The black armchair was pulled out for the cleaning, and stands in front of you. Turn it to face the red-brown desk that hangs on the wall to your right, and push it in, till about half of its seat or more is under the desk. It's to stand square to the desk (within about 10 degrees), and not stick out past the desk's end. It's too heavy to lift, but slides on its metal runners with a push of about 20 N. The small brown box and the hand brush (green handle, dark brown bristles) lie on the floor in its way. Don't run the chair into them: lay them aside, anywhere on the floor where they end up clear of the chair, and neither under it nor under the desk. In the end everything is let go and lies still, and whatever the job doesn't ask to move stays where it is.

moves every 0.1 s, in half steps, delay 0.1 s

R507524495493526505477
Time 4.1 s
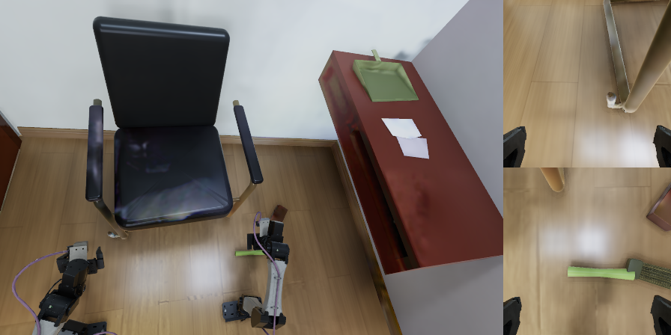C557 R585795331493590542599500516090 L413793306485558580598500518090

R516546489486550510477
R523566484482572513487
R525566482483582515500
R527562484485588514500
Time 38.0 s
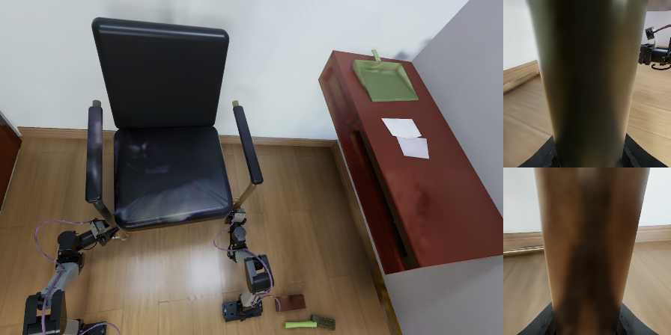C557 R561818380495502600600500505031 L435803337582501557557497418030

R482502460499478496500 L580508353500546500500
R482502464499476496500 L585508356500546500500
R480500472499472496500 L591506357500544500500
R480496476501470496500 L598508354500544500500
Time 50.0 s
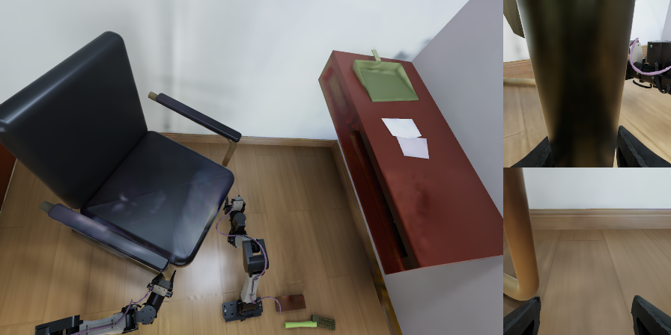C557 R564831398490512599599498510063 L496804293534501594594498466036

R735410467516556503500 L665494437502550502500
R734416459514556502500 L661494436502550502500
R732422446510556502500 L659494438502548502500
R730422437510558500500 L659494438502546502500
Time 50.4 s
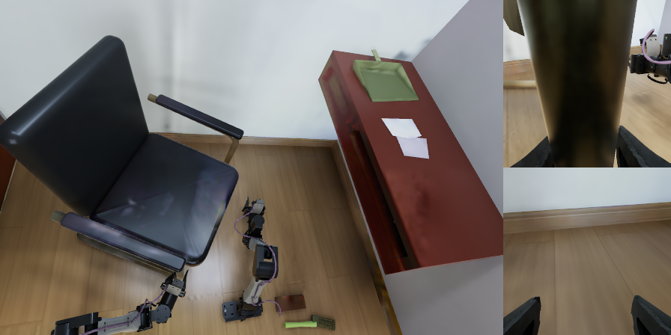C557 R593827395506515599600499494063 L508805294534501594594498466036

R727422427510558500500 L661496438502546502500
R722426420511558498500 L665496437502546502500
R718430409509560497500 L665496437500546502500
R716432401509560497500 L665498437500546502500
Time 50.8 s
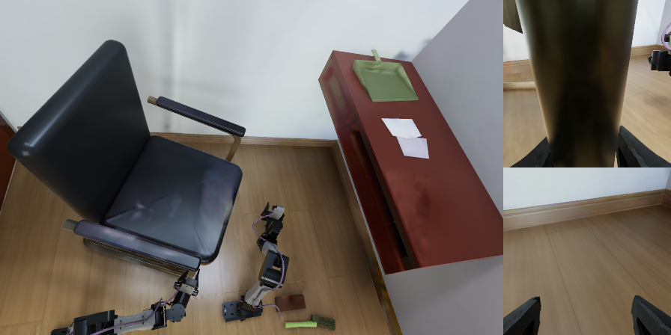C557 R622825387523519595597500476063 L520805296531501595595499469036

R711428392507560495500 L667498435500546502500
R710424385509562493500 L668500433500548502500
R705418379510562491500 L668500433500548502500
R702410374510564490500 L668502431499550504500
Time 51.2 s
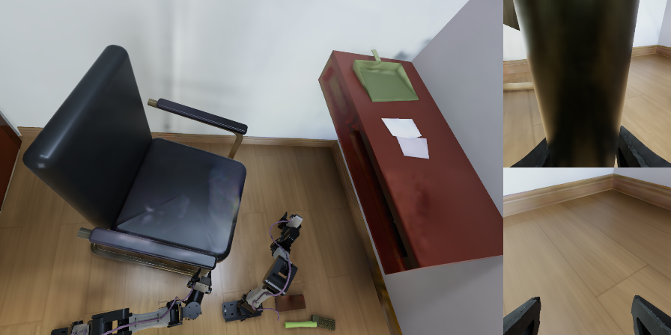C557 R648826374540526588590502457063 L533805298529501596596499471036

R694406362508564487500 L666502431501550504500
R687404353508564487500 L662504428499552504500
R677408339507566485500 L660504428499552504500
R671410330505566485500 L660506428499552504500
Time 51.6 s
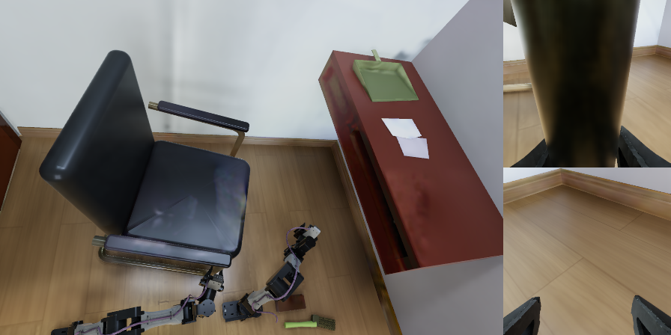C557 R669825360555531578581503442063 L544806300527501596596499473036

R658412320503566484500 L662510428499552504500
R651408313503568484500 L663510426499552504500
R641406303501568484500 L657512425499554504500
R632404297499568484500 L649514422499554506500
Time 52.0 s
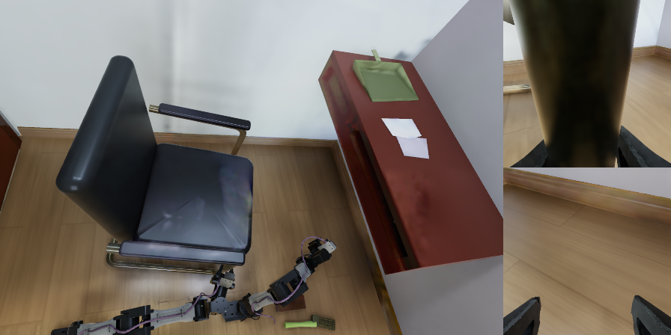C557 R692824336570536561564504424063 L556806303525501597597499475036

R623406290497568483500 L620514425499550506500
R617408287497568483500 L595512429499544504500
R599412308495562481500 L559508449499532504500
R586416328495556481500 L534502469500518502500
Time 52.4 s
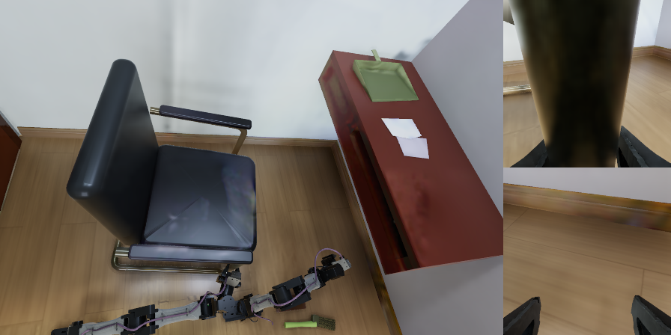C557 R707821313580540545547505412063 L562806304525501597597500475036

R560428372495546481500 L513498486500506502500
R543438404493538481500 L492494501500494500500
R531446422493534481500 L494496501
R531444426493532479500 L494496499
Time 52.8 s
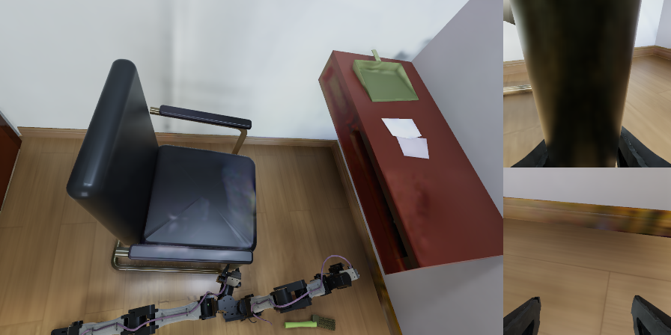C557 R713818303583541537539505408063 L562806304525501597597500475036

R533442426493532479500 L496496497
R533440426494532477500 L496496497
R529442434496530477500 L496496499
R526444444495526479500 L496496499
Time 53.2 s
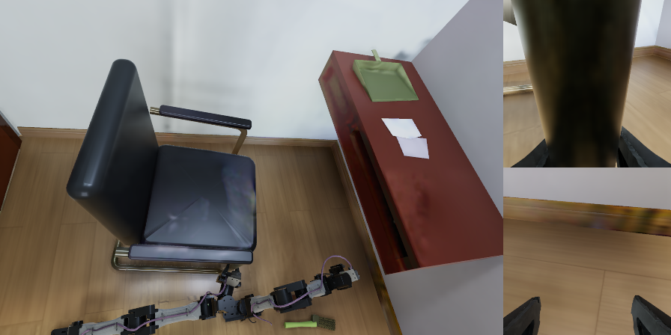C557 R714818300585541534536503407063 L561806304524501597597500476035

R517452460497520483500 L498496500
R508460477498514488500 L498496500
R504472487499510492500
R501488492499506496500 L498504502
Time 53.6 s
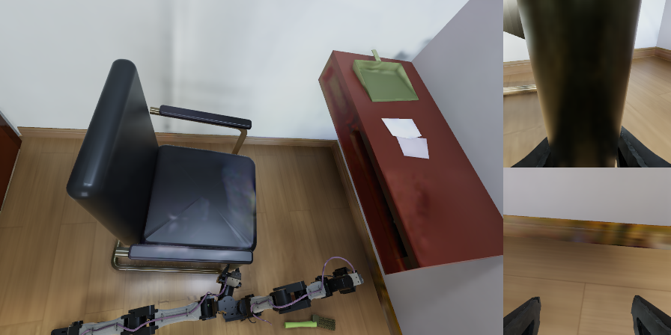C557 R716812295590535526528500404063 L561805304524501597597499476035

L500504502
R498510502 L500504502
R497510504 L500504502
R497510504
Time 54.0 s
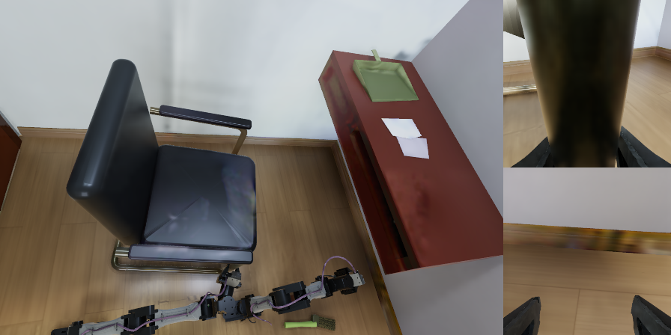C557 R717810294592533523525499403063 L561805304523501597597500477035

R498510502
R498510502
R498508502
R498508502
R498508502
R498508502
R498508502 L494502475500500500511
R498508502 L490504450498500498511
R498508500 L487504423498502498507
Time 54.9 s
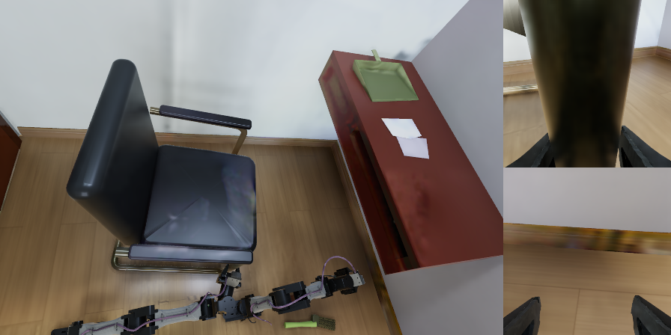C557 R717810294592533523525499403063 L561805304523501597597500477039

R500508500 L482482406499502494500
R500506500 L440470425496506497500
R500506502 L399472450493510503500
R500506500 L366488502486516498500
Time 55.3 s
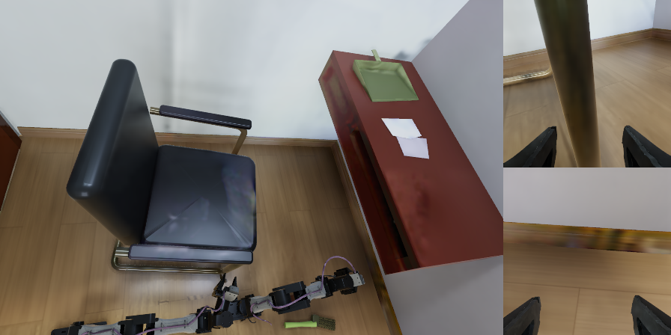C557 R717811294591533523525499403063 L560815291526505596596509474046

R500504500 L365498544478522486500
R500504500 L372512574470524473500
R500504500 L380522585465528466500
L387524578463528457500
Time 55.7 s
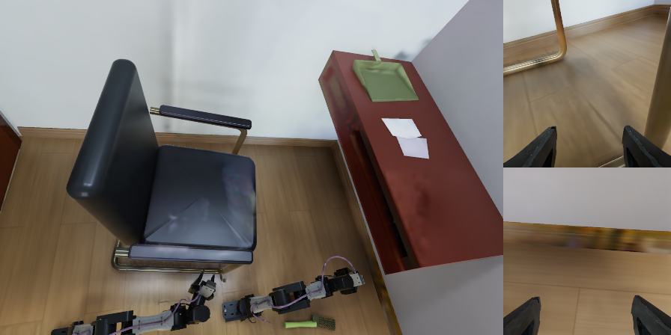C557 R717811293591533523525499403063 L532820295532518593593510465046

R500504500 L393520567464530451500
R500504500 L395510557467526446500
R500504500 L392502553469522444500
R500504500 L388490548475520445500
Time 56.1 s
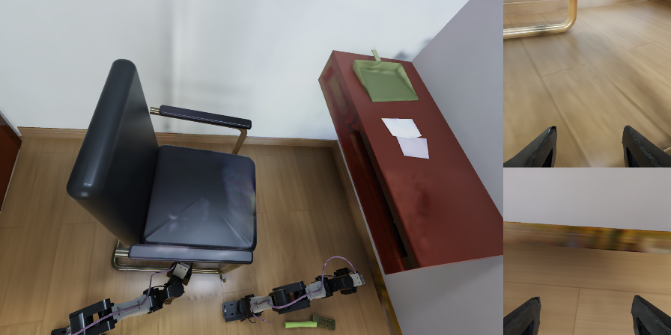C557 R717811293591533523525499403063 L509828309541530586591489460046

R500504500 L385482543481518446500
R500504502 L384468539490516450500
L384458537496514453500
L386438538507516461500
